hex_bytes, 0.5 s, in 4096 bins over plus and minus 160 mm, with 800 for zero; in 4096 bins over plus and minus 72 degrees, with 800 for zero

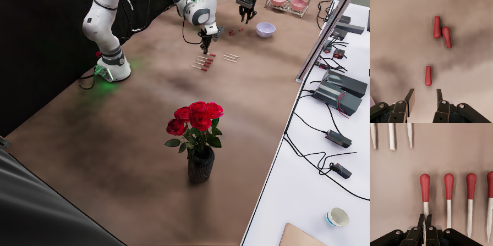R 137 841 1151, 3 100 -1, -47 1 -88, 5. L 441 801 1457, -4 100 0, -70 -3 72, 36. Camera 869, 0 83 56, 100 0 0

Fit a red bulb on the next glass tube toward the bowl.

8008028078078077FBC267FE7FA8057FA8027FC97F
